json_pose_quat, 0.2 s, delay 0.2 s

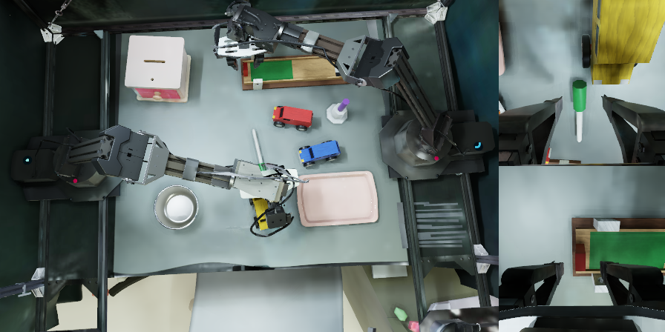R 251 5 68, -2 -3 -100, 1 -100 3, 42. L -64 -25 41, 25 6 -97, -17 99 2, 46. Camera -213 25 1029, 18 -1 -98, -6 -100 0
{"right": {"position": [0.251, 0.005, 0.068], "rotation": [0.015, 1.000, 0.004, -0.010], "gripper": 0.042}, "left": {"position": [-0.064, -0.025, 0.041], "rotation": [0.131, -0.084, 0.988, 0.020], "gripper": 0.046}}

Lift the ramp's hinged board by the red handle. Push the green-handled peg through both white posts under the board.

{"right": {"position": [0.253, 0.007, 0.082], "rotation": [0.002, 1.000, 0.004, -0.001], "gripper": 0.041}, "left": {"position": [-0.066, -0.028, 0.050], "rotation": [0.127, -0.082, 0.989, 0.009]}}
